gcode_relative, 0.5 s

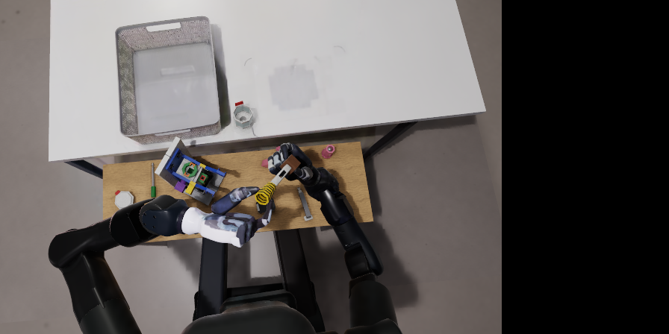R 373 -136 297, -20 -4 98, 86 47 19, 28, tips -55 89 160, -59 137 172, -48 91 112, -66 101 104, -85 106 97. L 302 -59 377, 49 -75 44, -79 -60 -14, 27, tips -5 94 163, -6 148 169, 13 109 112, 26 107 111, 47 108 113. Camera 208 -24 1061, 22 -3 -97, -16 -99 -1

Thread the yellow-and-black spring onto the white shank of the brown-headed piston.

T1 G91 G1 X0.0 Y0.0 Z0.0 A0.0 B0.0 C0.0 S0.0
T2 G91 G1 X3.1 Y-3.6 Z-4.1 A-0.1 B0.1 C0.1 S0.0
